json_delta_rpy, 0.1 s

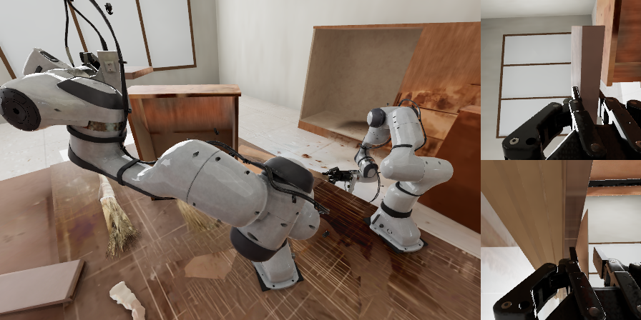R 462 -261 4, 29 96 0, 1 0 100, 26. L 216 799 722, 99 -12 0, 0 0 -100, 21. Camera -522 578 823, 83 -21 -51, -25 -97 0

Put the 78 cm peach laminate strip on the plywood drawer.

{"right": {"position": {"x": -0.2, "y": 0.5, "z": 0.1}, "rotation": {"roll": -0.1, "pitch": 0.1, "yaw": 0.1}, "grip": 0.00}, "left": {"grip": 0.00}}
